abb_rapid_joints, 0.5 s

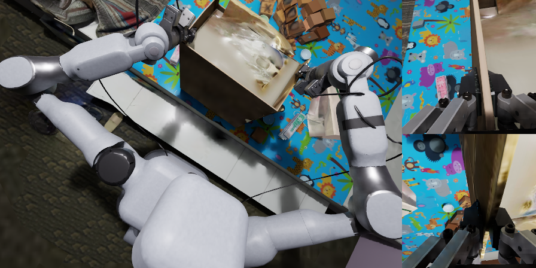R joints 60 58 -87 75 -4 41 -60, 652 -148 541, 40 10 -91, 5 99 13, 10. L joints 149 12 -127 -118 -124 37 -47, 567 307 534, 74 -5 -67, -5 -100 2, 6. Camera 125 89 1253, 14 -5 -99, 54 -84 11
T_ROB_R: MoveAbsJ [59.6,58.3,-87.0,75.5,-3.8,41.3,-59.6], vmax, fine, tool0;
T_ROB_R: g_MoveTo 9.9;
T_ROB_L: MoveAbsJ [149.1,11.6,-126.8,-118.1,-123.9,36.8,-47.1], vmax, fine, tool0;
T_ROB_L: g_MoveTo 5.6;

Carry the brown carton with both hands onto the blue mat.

T_ROB_R: MoveAbsJ [56.6,59.4,-86.9,73.3,-6.9,41.2,-56.8], vmax, fine, tool0;
T_ROB_R: g_MoveTo 0.0;
T_ROB_L: MoveAbsJ [151.0,13.3,-125.0,-116.2,-119.0,34.2,-44.5], vmax, fine, tool0;
T_ROB_L: g_MoveTo 0.0;
